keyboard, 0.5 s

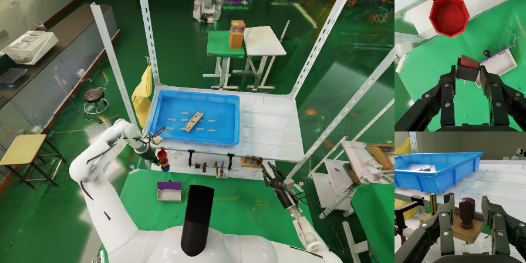R 405 957 578, -38 -14 92, 93 -4 38, 38. L -208 1008 613, 15 96 22, 87 -2 -50, 33. Camera 1281, 2 76 65, 100 -3 0

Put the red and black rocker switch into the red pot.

L> a6 w18 i2 q2 l1 x33
